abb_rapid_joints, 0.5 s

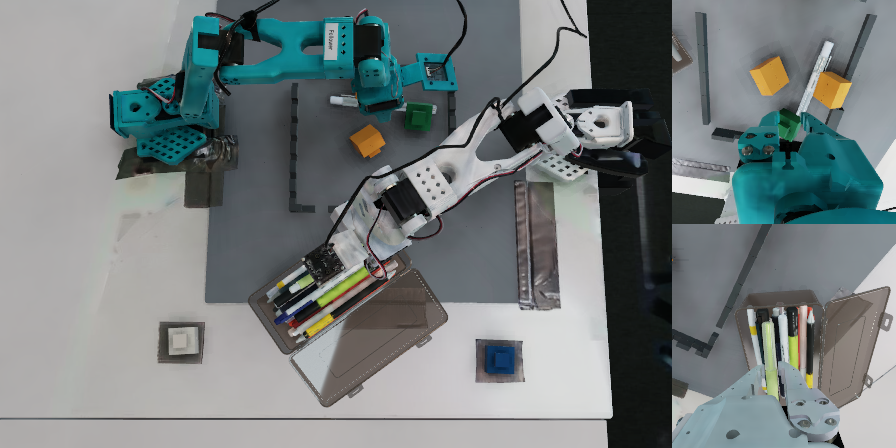R joints -33 23 -30 81 92, -168 -8 93, -16 23 -96, -82 -57 0, 9. L joints 4 19 -22 86 -77, 6 -19 80, -1 -9 -100, 97 24 -4, 19. Camera -255 -14 863, 15 5 -99, 6 -100 -4
T_ROB_R: MoveAbsJ [-32.8,23.1,-29.6,81.0,91.7], vmax, fine, tool0;
T_ROB_R: g_MoveTo 9.5;
T_ROB_L: MoveAbsJ [3.6,18.7,-21.6,86.4,-76.9], vmax, fine, tool0;
T_ROB_L: g_MoveTo 19.1;

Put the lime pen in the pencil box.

T_ROB_R: MoveAbsJ [-30.6,35.7,-37.3,77.5,95.5], vmax, fine, tool0;
T_ROB_R: g_MoveTo 22.0;
T_ROB_L: MoveAbsJ [-0.9,29.0,-31.0,88.4,-91.2], vmax, fine, tool0;
T_ROB_L: g_MoveTo 24.3;
